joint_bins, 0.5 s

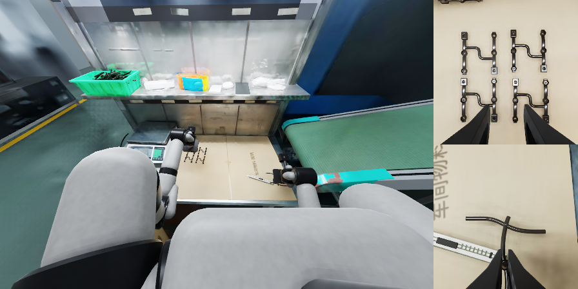R joints 31 13 10 -143 2 80 -8, 409 -261 68, 51 -4 -86, -7 -100 0, 5. L joints -5 14 -2 -106 15 76 0, 579 214 109, 50 -6 -87, -12 -99 0, 29. Torso joints 687. Base. Camera 65 60 661, 71 1 -71, 0 -100 -1

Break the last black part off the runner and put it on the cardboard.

128 128 128 128 128 128 128 0 128 128 128 128 128 128 128 85 128 108 126 128
